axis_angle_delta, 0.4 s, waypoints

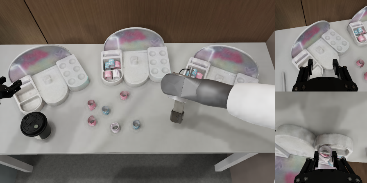R 554 -243 50, 45 -38 -81, 43 88 -18, 29. L 479 368 230, 81 -17 -56, -21 -98 -1, 46. Camera 122 -23 833, 46 0 -89, -1 -100 -1

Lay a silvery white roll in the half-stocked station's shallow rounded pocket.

right position: 0.0 0.0 -0.4; rotation: 0.46 0.33 0.83 0.4; gripper: 4.4
left position: 0.0 0.0 0.0; rotation: 0.49 -0.84 0.24 0.1; gripper: 4.5
